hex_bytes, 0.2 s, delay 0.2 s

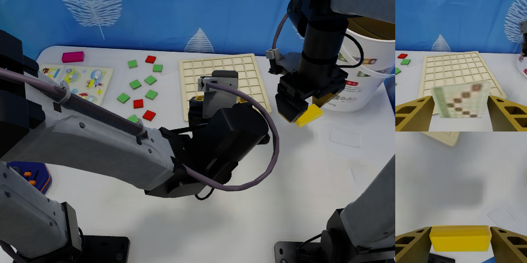R 204 450 349, 8 99 -11, 86 -1 50, 59. L 36 422 352, 14 28 95, 99 -6 -12, 56. Camera 539, -2 83 55, 100 3 0

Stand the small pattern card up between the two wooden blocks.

90B7487F481C8089126A372785B77F8008888026F1
